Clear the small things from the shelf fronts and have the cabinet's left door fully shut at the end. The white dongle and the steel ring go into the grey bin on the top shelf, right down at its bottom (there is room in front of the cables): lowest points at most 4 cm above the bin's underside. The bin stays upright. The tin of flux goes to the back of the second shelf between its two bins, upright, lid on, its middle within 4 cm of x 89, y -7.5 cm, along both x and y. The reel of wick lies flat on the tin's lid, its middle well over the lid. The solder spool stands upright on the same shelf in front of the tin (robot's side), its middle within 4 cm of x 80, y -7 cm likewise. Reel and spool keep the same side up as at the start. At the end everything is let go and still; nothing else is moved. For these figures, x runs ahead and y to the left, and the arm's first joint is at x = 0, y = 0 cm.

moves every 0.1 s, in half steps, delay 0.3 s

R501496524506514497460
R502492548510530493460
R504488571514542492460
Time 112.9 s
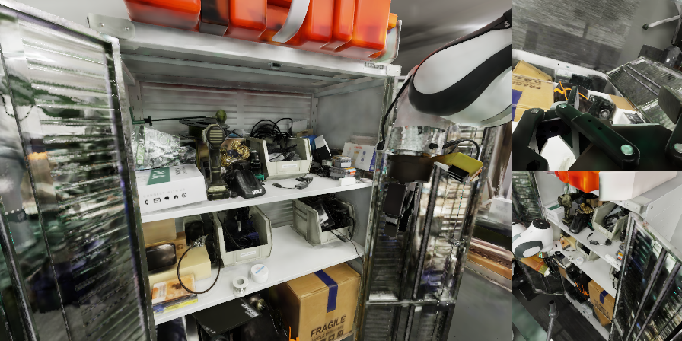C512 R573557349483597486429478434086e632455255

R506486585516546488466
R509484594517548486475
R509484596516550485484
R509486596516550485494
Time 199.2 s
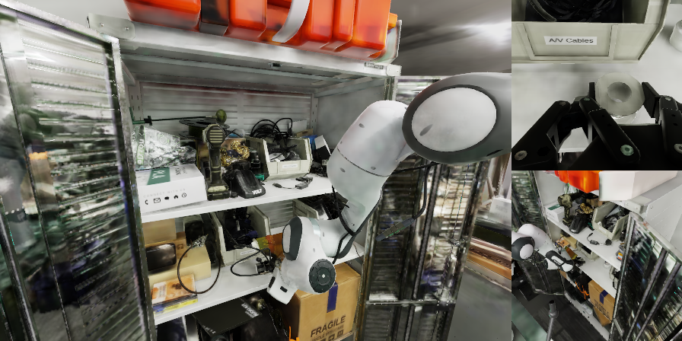C512 R512624422471550581594498535053e574497324

R585480538498518504490
R585480540498518504490
R584482545498518504490
R570482541498516504490
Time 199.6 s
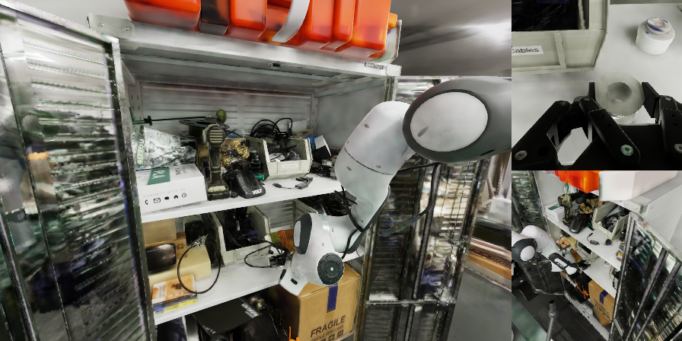C512 R525624429477550583596498528053e577497326

R558486552498514504490
R548492562498514504490
R531496550498512504490
R517508556498510504490
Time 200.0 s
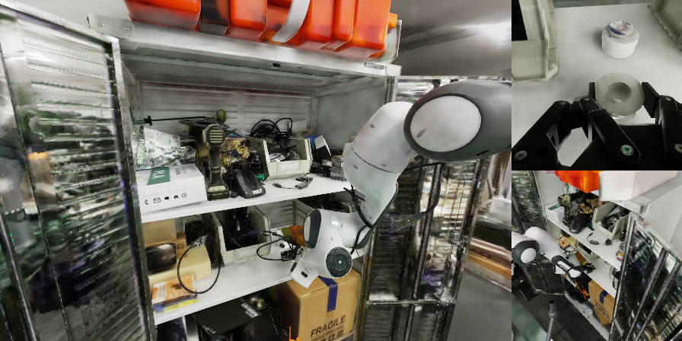C512 R536623436483550585598498521053e580498329

R504516554500508503490
R499518557
R499520554
R499520548
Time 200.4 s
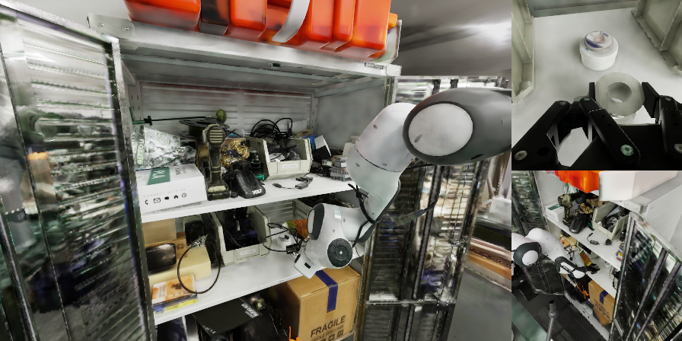C512 R541622444486550585599500516053e582500331

R500516541
R498512532
R498514524
R497516517
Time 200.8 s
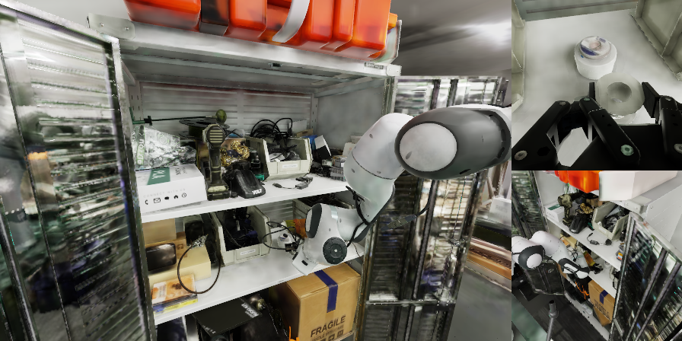C512 R541625450487550586599500515053e582505334

R497512511
R497514508
R498514507
R498510507
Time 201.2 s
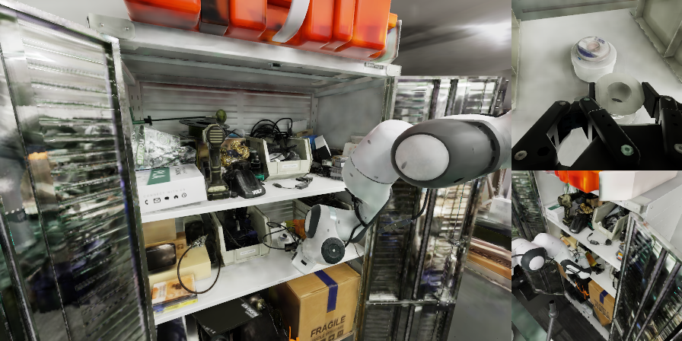C512 R541627452487550586599500515053e582509335

R498504507
R498502507
R500502506
R500502506
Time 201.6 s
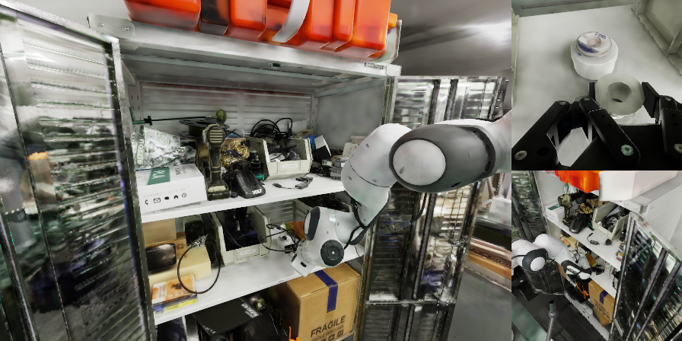C512 R541628452487550586599500516053e582510335

R501502504
R501502504500504500521
R501502501500502500521
R500502500500502500521
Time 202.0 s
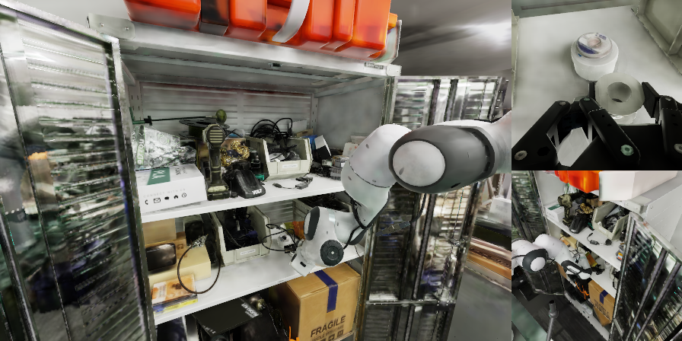C512 R540628453487550586599500515053e582511336

R499500499500500500515
R499498499500500500506
R496496498
R496496498
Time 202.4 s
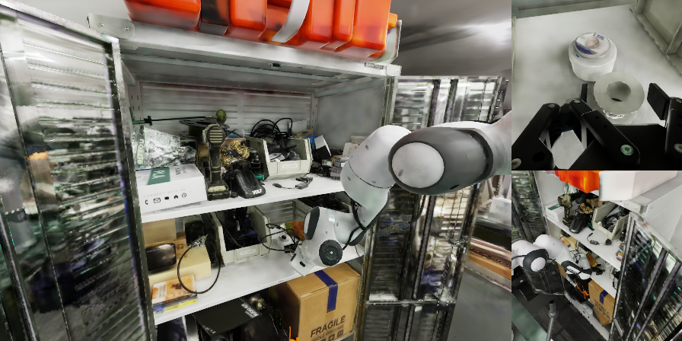C512 R541629453488550586599500514074e582511336

R496496498
R499498499
hold
hold
hold
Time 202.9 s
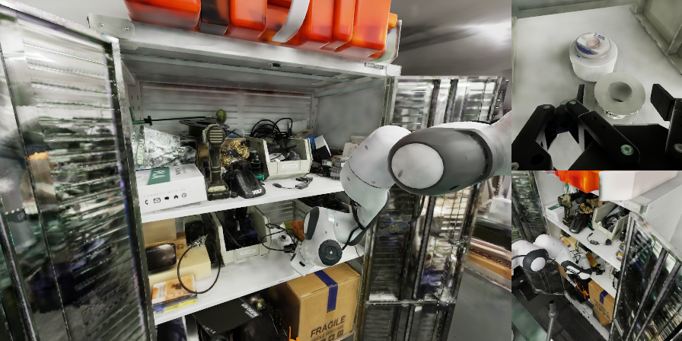C512 R540629453488550586599500514073e582511335

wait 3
R504494469
R509488439
R512480414
R508464398498502504500
R501452391498504507500
R500444390498504510500
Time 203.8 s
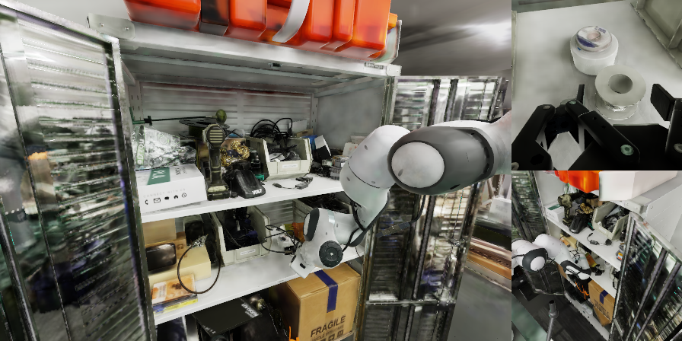C512 R541630449488552585599500514073e581508334

R490440391495508513500
R483440392492512518500
R476440396491514520500
R484450419493510515500
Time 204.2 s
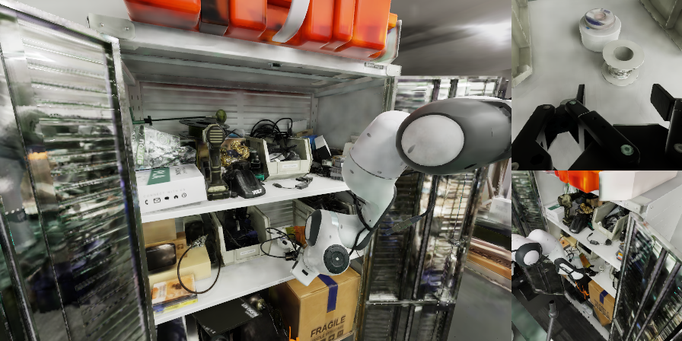C512 R539627435487555583599503513073e580499329

R484452419491510517500
R482454418490512518500
R475452407485514519500
R479458423488510517500
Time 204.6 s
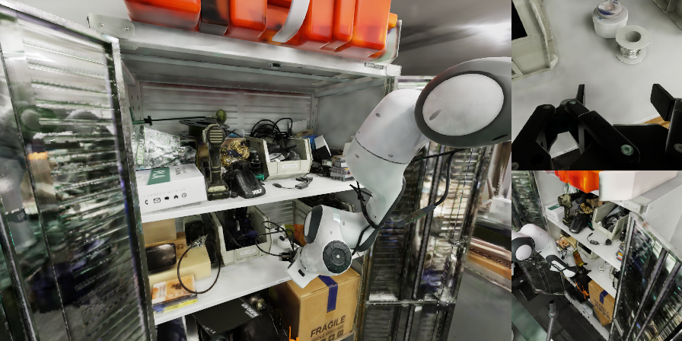C512 R534622424487558580599512508073e580490323

R475452422488510517500
R477448420487510518500
R472446413484512521500
R482452429488510517500
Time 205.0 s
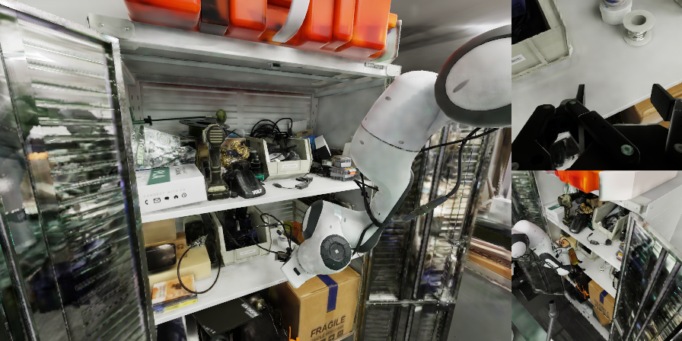C512 R529618414486563576598520501073e581484319

R472438419485512519460
R464424404481516524460
R452406394477518528460
R448388390477518531460
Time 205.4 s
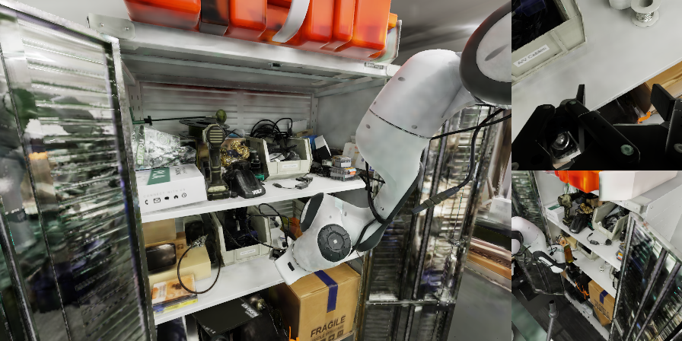C512 R524612404484568572596529494071e583479314

R449376394477516528460
R454372400477516528460
R459370404477516525467
R461372404477516525476
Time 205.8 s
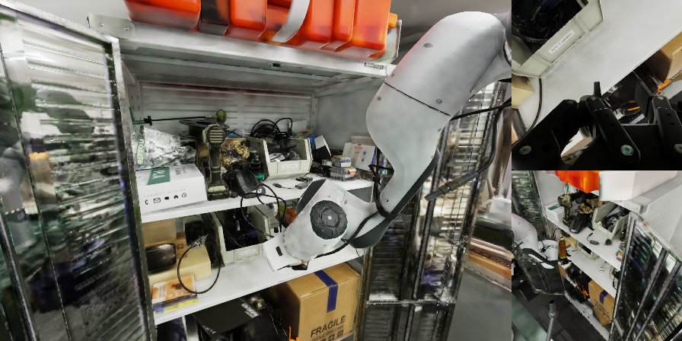C512 R512600390478574563588543479033e587471306

R463374406477516525486
R464378404475514523495
R464380404475514523500
R466384403477514522500
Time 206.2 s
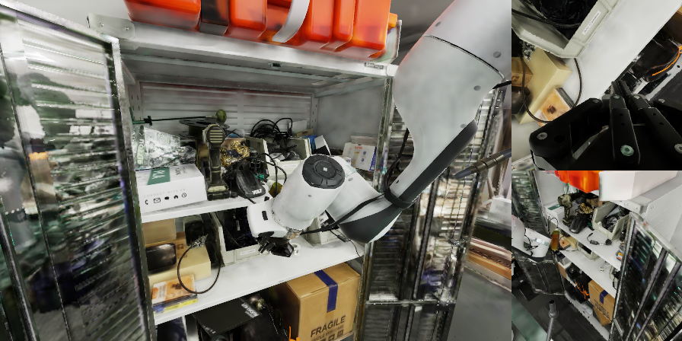C512 R501580378471578555577553465000e593463296

R466386406477514522500
R466388409475514521500
R464390413474514519500
R463394414473516518500
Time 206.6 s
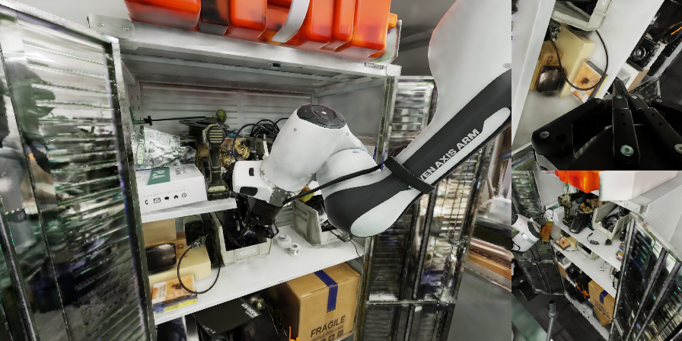C512 R490560367461579547563560451000e599458285

R460394417473514518500
R451392422473514518500
R445390428473514518500
R441390432473514518500
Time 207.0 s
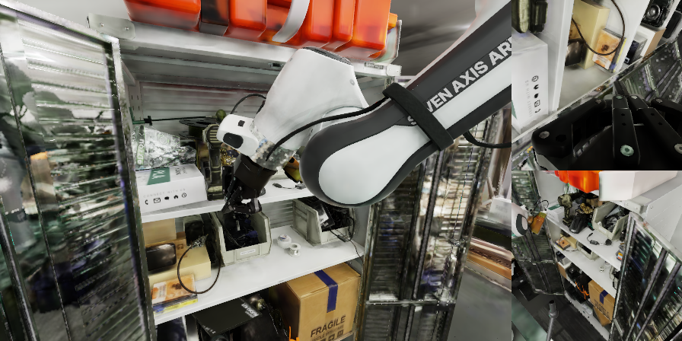C512 R480541356452578539548561437000e604455277

R435390435471514519500
R432390437468516519500
R429390437468516519500
R428390439468516519500
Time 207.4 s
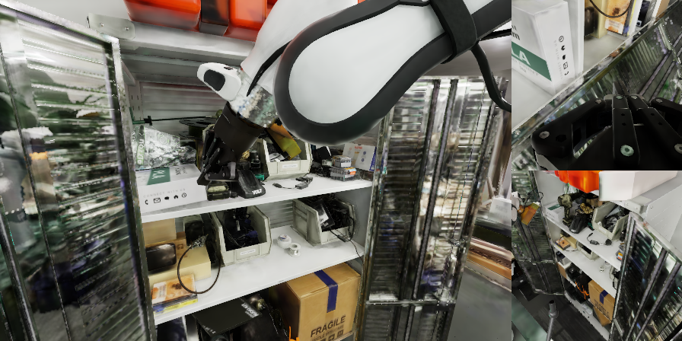C512 R470522347443575534534559427000e607454273

R425392439467516520500
R421394440467516520500
R417396441467516520500
R411398444467514520500
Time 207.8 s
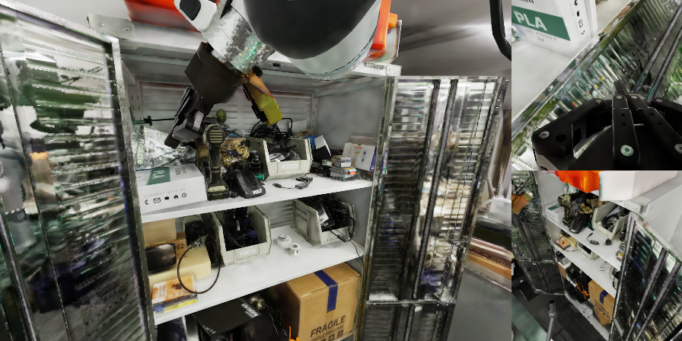C512 R459502339434569529518552417000e606454272

R407398445467514520500
R405398447467514520500
R405398447467514520500
R405398449467514520500
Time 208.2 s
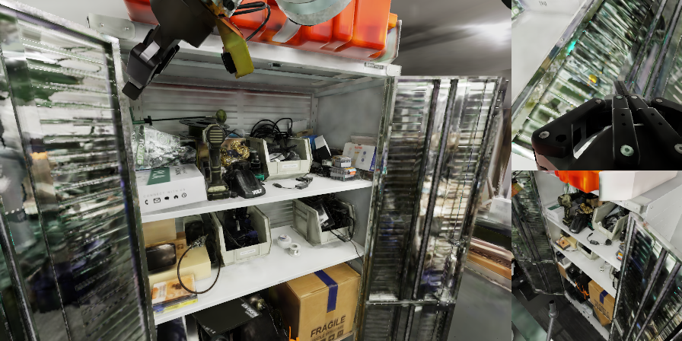C512 R448482331426562525503541409000e603455272

R405396452470516520500
R404396454471516519500
R396408463471516519500
R387420475471516519500
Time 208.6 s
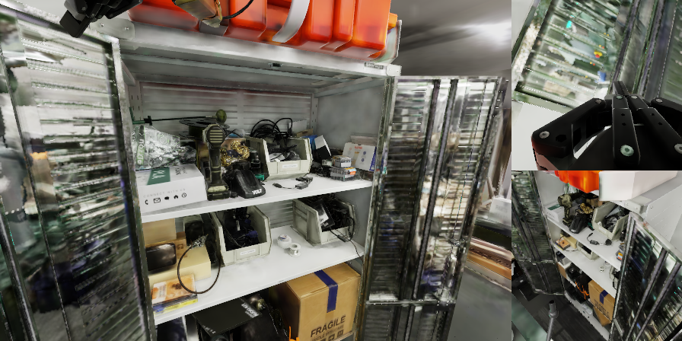C512 R435463323418553522491525404000e597457275

R393458494477514514500
R404488509483512508500
R420510518489508505500
R437516521493508501500
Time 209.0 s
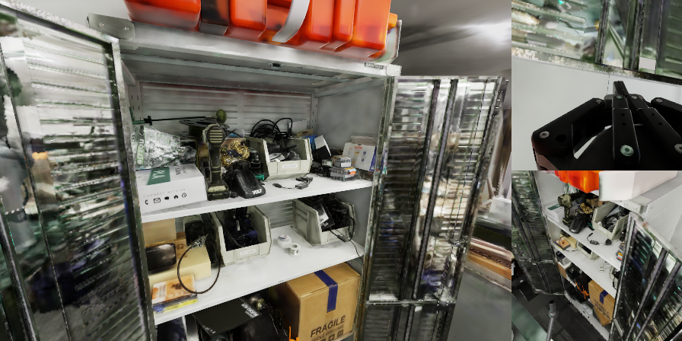C512 R423448316413544521481509402000e587461279

R451514519494506500500
R460510513497506500500
R467510509
R472512508499504499500
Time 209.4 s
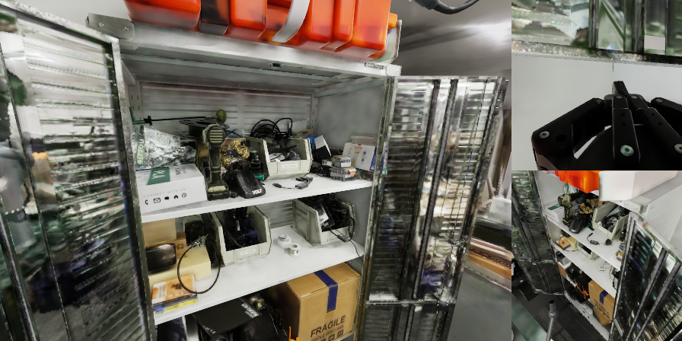C512 R413448318411541521478502402000e577466282

R472514508
R473514509499506496500
R479514509499506496500
R484516507500504494500
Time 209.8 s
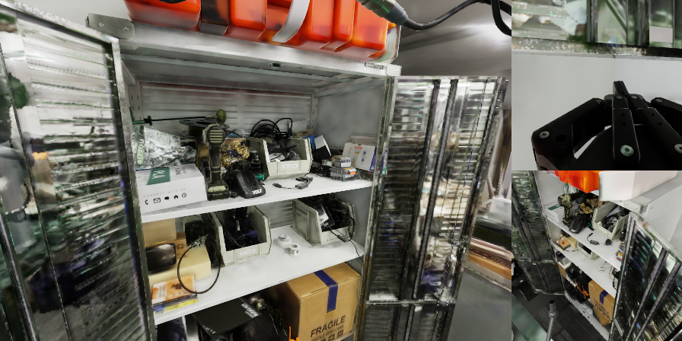C512 R410447319410539520478500403000e573469283

R490518507502504493500
R494518506502504493500
R497518506503504492500
R496518504503504492500
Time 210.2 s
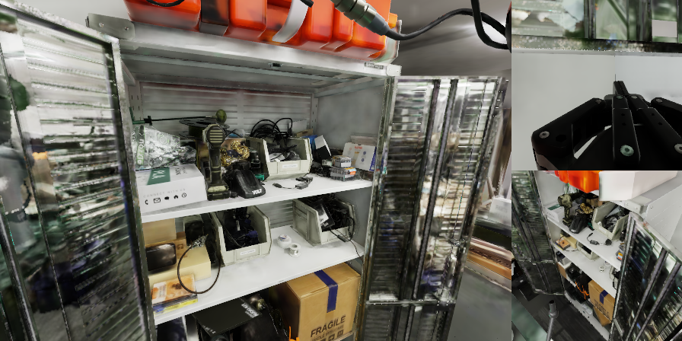C512 R407447320410538521477498403000e570471284

R497516503502502493500
R497510503
R500506503
hold
